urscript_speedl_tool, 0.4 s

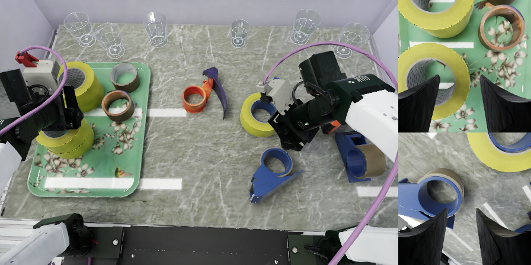R 215 623 251, -32 94 15, 63 9 77, 38. L -341 591 312, 1 70 71, 100 0 -1, 55. Camera 731, -1 92 40, 100 2 0

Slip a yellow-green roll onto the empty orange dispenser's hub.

speedl(in_tool([-0.001, 0.000, 0.000, 0.00, 0.00, 0.00]), a=5) # right
rq_move(144) # right
speedl(in_tool([-0.043, 0.003, 0.020, -0.02, -0.08, -0.02]), a=5) # left
rq_move(96) # left
